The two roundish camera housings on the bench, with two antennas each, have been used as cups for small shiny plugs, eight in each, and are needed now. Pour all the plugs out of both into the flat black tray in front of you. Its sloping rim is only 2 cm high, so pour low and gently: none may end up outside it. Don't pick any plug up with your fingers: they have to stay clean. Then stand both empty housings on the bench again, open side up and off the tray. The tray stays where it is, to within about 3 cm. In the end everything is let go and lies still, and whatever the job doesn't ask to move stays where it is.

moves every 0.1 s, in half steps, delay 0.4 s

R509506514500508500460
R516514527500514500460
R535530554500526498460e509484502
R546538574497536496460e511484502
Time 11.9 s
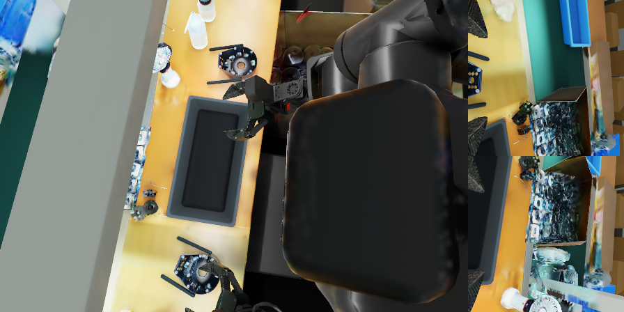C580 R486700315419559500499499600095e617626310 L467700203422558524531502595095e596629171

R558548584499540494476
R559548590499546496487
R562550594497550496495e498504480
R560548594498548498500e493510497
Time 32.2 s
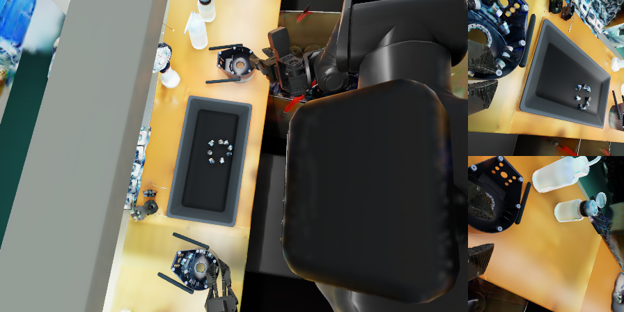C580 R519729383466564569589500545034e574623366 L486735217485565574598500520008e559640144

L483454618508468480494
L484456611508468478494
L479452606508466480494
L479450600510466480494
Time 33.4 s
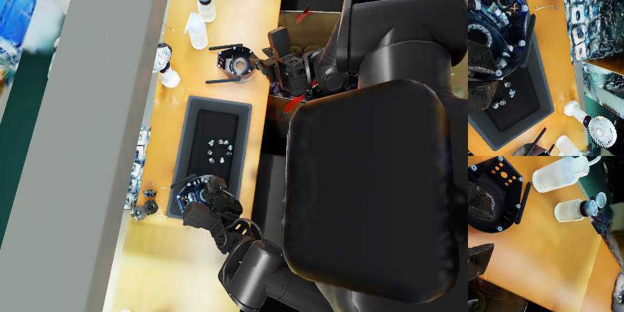C580 R519729383466564569589500545034e574623366 L480716277467569565550455574008e566656190

L482490532514470479494
L482484532516468478494e484504501
L485484526518468478494e489504496
L487490519518470480494
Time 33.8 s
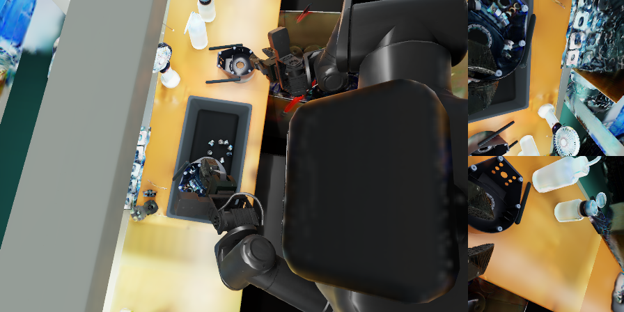C580 R519729383466564569589500545034e574623366 L475712286461568562522441578008e561658192

L488494511521470482494
L491494508523470481494e507498496
L493500497525472481494e510496490
L496502493525476483494
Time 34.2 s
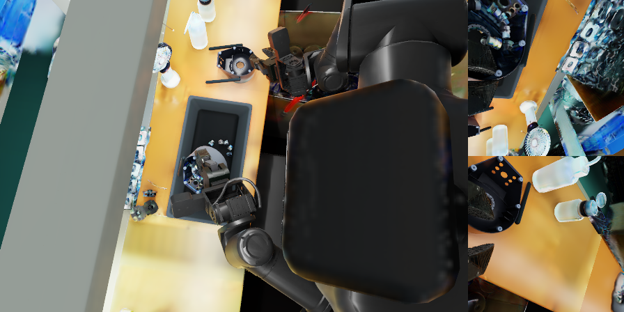C580 R519729383466564569589500545034e574623366 L471708291457567561493430571008e560659192

L495504485527476484494
L494504483530478486494
L498508480526482489494e505498466
L498508482525484491494e497500456
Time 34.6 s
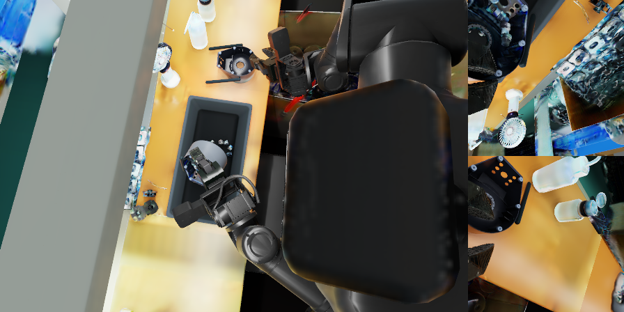C580 R519729383466564569589500545034e574623366 L468707291453561563470421553008e562658192

L503508485523488493494
L502504487525490493494
L501508485525490493494e491500465
L501510484524490495494e483502457
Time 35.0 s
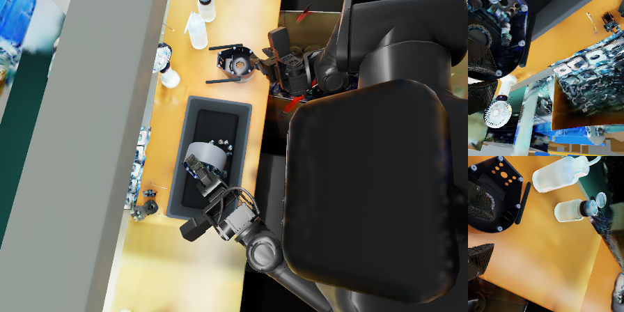C580 R519729383466564569589500545034e574623366 L467707288448552568457415532008e566657189

L504510489524494497494
L502506491526494497494
L500510488526494497494
L499510486528494496494e469504468
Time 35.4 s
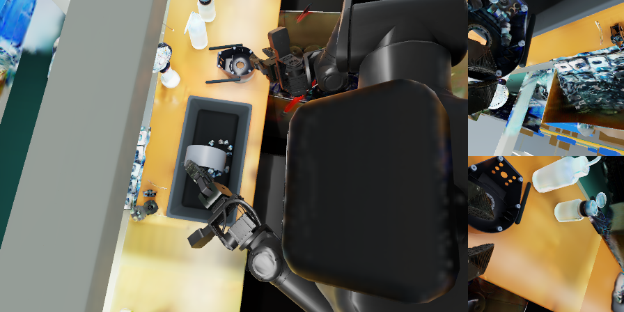C580 R519729383466564569589500545034e574623366 L467707284443539573451413509008e565656183

L499512486528496496494e458506464
L502514491526500499494
L503512495522500498494
L501512494518498496494
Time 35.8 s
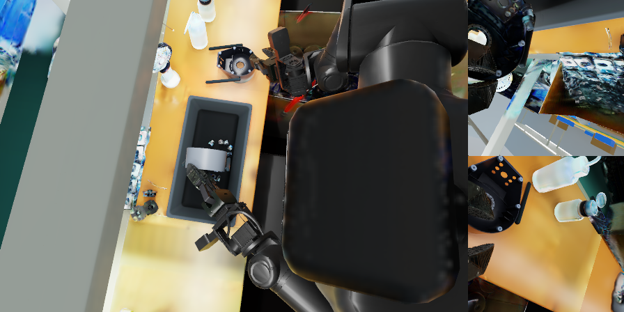C580 R519729383466564569589500545034e574623366 L467708282440524576449415487008e562657179

L500504498510498498494
Le486502491
L499498504e488500490
L501498504
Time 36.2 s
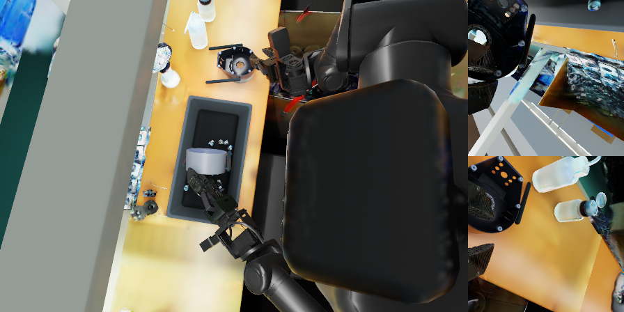C580 R519729383466564569589500545034e574623366 L467710280439513579448419473008e557658175

hold
hold
hold
L499496494494508501494
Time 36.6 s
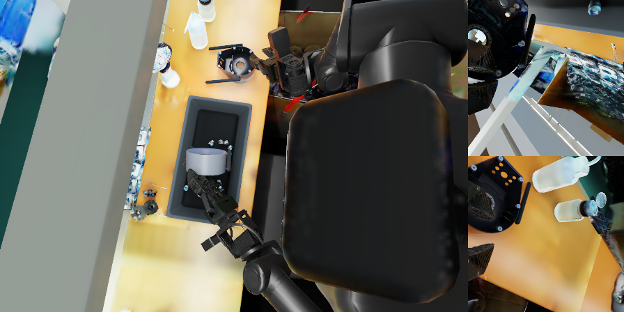C580 R519729383466564569589500545034e574623366 L467710280439512578448420471008e554658174

L498492488488514502494
L489482467473518508494
L490474453461522510494
L492468440454524513494
L496468438450526516494
L498470439451530520494
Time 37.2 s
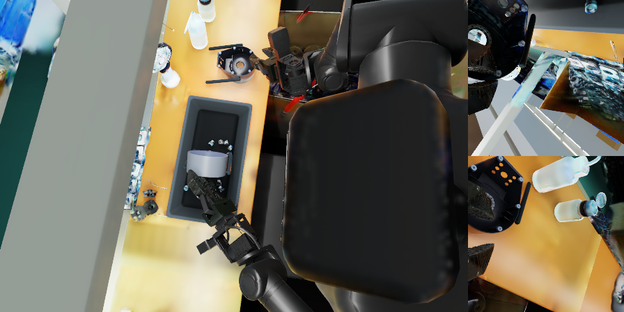C580 R519729383466564569589500545034e574623366 L467710278447520582446417485008e553656168

L500474441453532522494
L501482445456534525494
L504488448458536527494
L510500449463540530494
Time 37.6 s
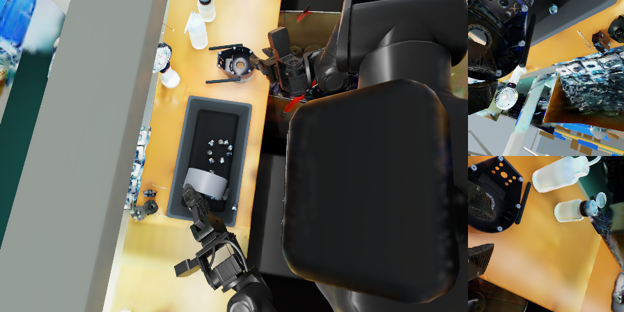C580 R519729383466564569589500545034e574623366 L467706265460545580457414527008e548650154

L512506451468542535494
L518516447473544536494
L523518451477544535494
L523524444479544537494
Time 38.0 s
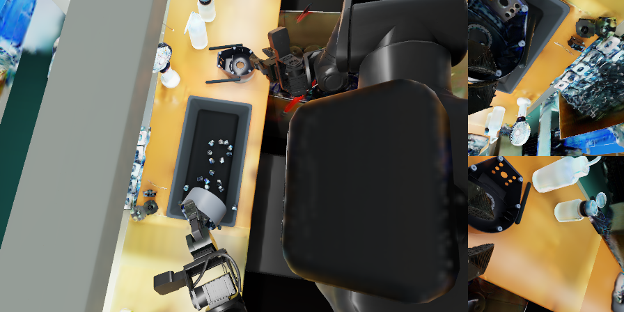C580 R519729383466564569589500545034e574623366 L469704255469561573480421558008e540643143

L528526445483546536494
L533536440483544536494
L535540440485544536494e503456473
L536546438489544535494
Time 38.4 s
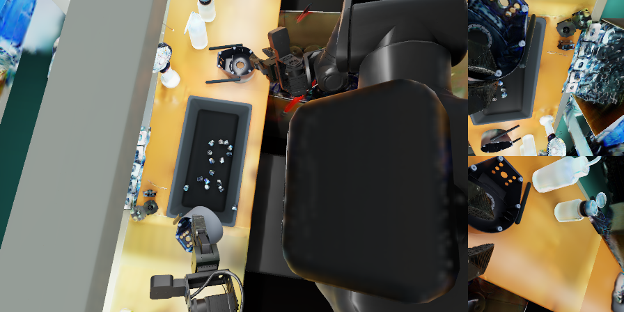C580 R519729383466564569589500545034e574623366 L473708243475567570528436571008e533633133

L531550432489544535494
L534558428489542535494
L530560429493542534494
L530564427494542532494
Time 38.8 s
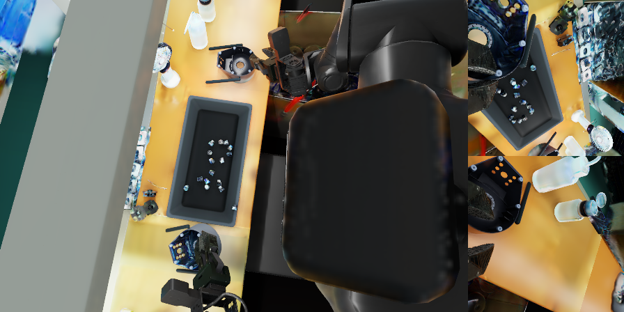C580 R519729383466564569589500545034e574623366 L477714233479567571563454563008e532625127

L524562426495540534494
L518560439498534529494
L516562448498528523494
L502552471499514515494
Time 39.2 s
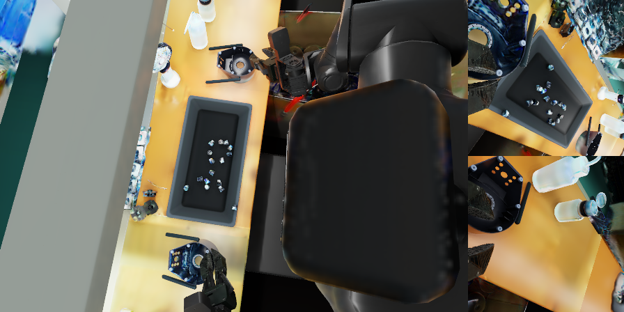C580 R519729383466564569589500545034e574623366 L483726217485566574592482535008e533621125

L497546486499504504494
L498532500
L496524499
L496510501502500502529
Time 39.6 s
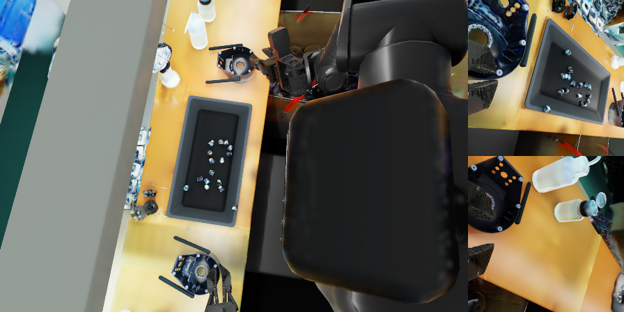C580 R519729383466564569589500545034e574623366 L486738207489565575599500515008e535627128

L498502502502500502529e507510507
L500502500500500500523
L502502500500500500509
L502500500
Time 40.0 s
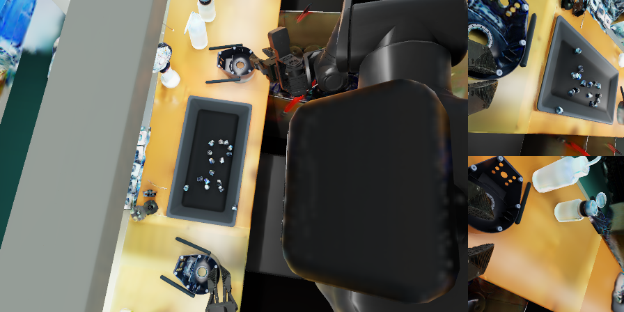C580 R519729383466564569589500545034e574623366 L486743207489564576599500515012e536632132

hold
hold
hold
hold
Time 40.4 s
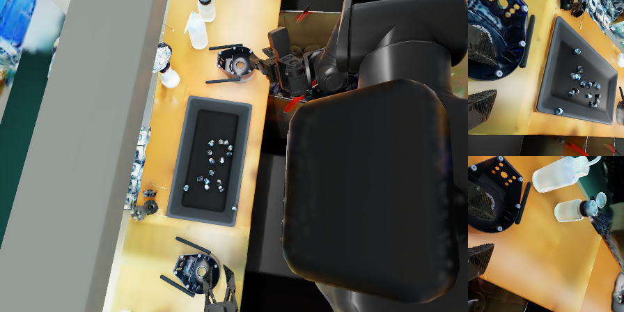C580 R519729383466564569589500545034e574623366 L486743207489564576599500514034e536633132

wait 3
L500490490
L502480481
L505466464
L507452456
L509444445
L513440442
L513456453
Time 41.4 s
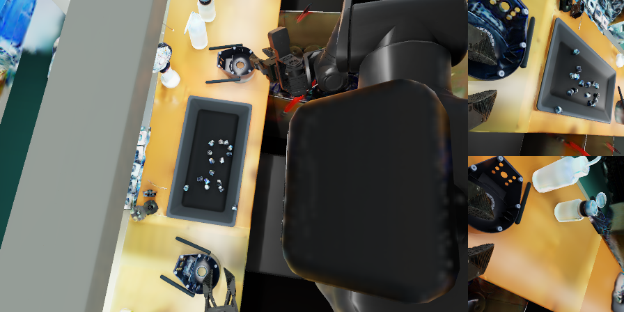C580 R519729383466564569589500545034e574623366 L486740204489564576599500514035e536629130

L512470467
L507486486
L503498495
hold
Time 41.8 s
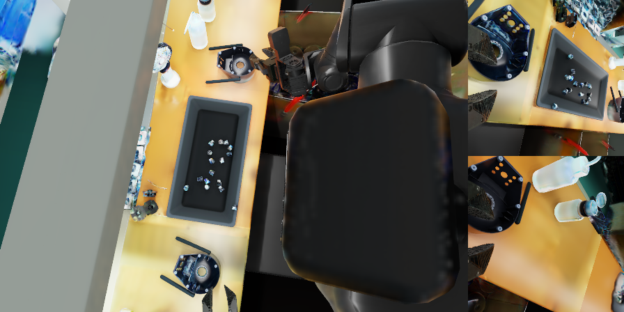C580 R519729383466564569589500545034e574623366 L487729194488564576599501515035e534617123

hold
hold
L497514513
L495530526500496500500
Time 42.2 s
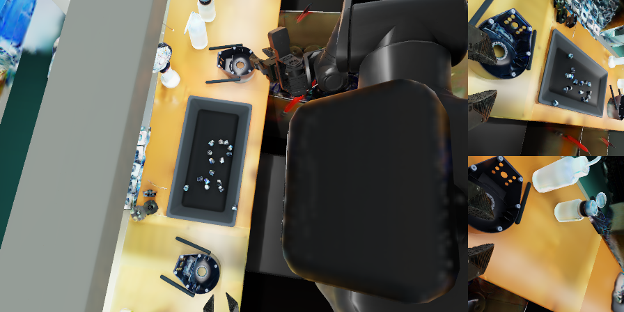C580 R519729383466564569589500545034e574623366 L489726191489564576599500514035e533614122

L487550547
L486564560500496500500
L481554559
L483544548
L486532533
L491522524
